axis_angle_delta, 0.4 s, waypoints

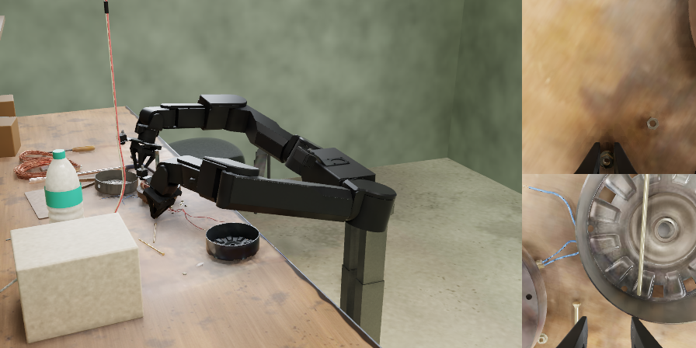R 616 -409 79, 30 12 -95, 36 -93 0, 26. L 615 -162 17, 25 -34 -91, -81 -58 -1, 9. Base. Camera 880 1511 750, -32 -88 -34, -94 34 0

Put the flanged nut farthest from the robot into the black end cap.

right position: -6.5 0.3 -3.4; rotation: -0.31 0.83 0.47 4.1; gripper: 2.8
left position: -2.6 5.9 5.0; rotation: 0.60 0.52 0.60 3.1; gripper: 0.0
base: 0.0 0.0 0.0
